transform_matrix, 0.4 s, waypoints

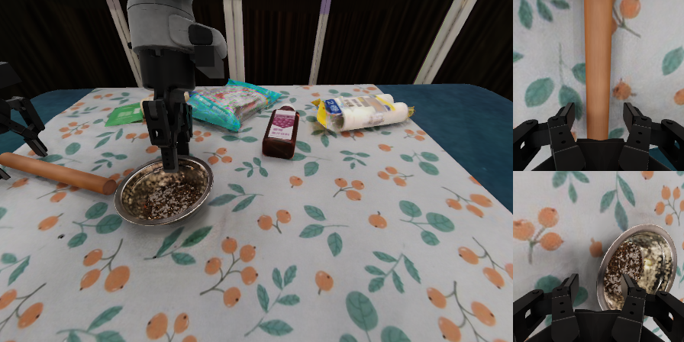R 456 121 43, -48 0 -88, -88 -2 48, 50. L 471 412 26, 0 0 -100, -96 29 0, 56. Camera 185 -15 270, 73 1 -68, 1 -100 -1
right matrix: 0.017 -0.879 -0.476 0.456 -1.000 -0.018 -0.003 0.121 -0.006 0.476 -0.879 0.043; gripper: 0.050
left matrix: -0.290 -0.957 -0.004 0.471 -0.957 0.290 0.004 0.412 -0.003 0.005 -1.000 0.026; gripper: 0.056

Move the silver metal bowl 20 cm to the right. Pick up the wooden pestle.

right matrix: 0.024 -0.888 -0.460 0.452 -1.000 -0.022 -0.009 0.119 -0.002 0.460 -0.888 0.044
left matrix: -0.293 -0.956 -0.001 0.473 -0.956 0.293 0.005 0.413 -0.005 0.002 -1.000 0.027
